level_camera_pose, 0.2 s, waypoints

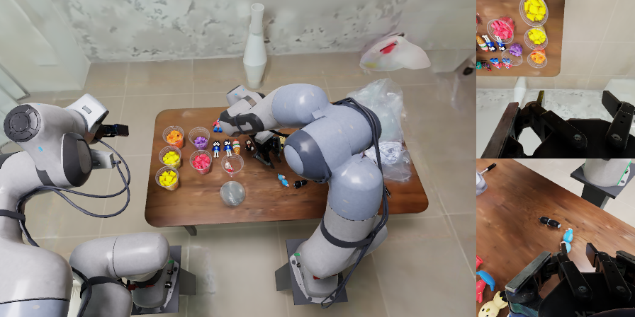R 158 984 490, 50 69 -52, -72 -1 -70, 36. L -390 696 449, -1 87 50, -100 2 -6, 88. Camera 1090, 0 89 46, 100 0 0
R539746372550569448428499430036 L403674362499587550400502494088

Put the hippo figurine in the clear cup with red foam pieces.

R540757380542556428414498449047
